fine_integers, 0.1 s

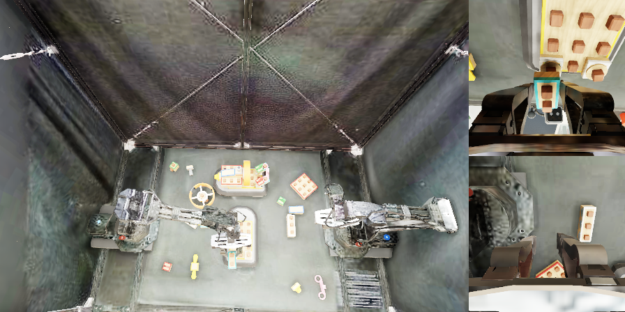R 1 -333 201, -1 0 -100, 0 100 0, 27. L -107 36 105, -35 -2 -94, 7 -100 0, 31. Camera -219 19 1228, 44 2 -90, 3 -100 0
89,-33313,20082,50,-31316,-22,2673,-10711,3620,10522,30782,1093,-5508,3062

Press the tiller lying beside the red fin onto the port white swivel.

68,-33307,20084,56,-31317,-25,2724,-10072,3154,11010,30643,1236,-5489,0
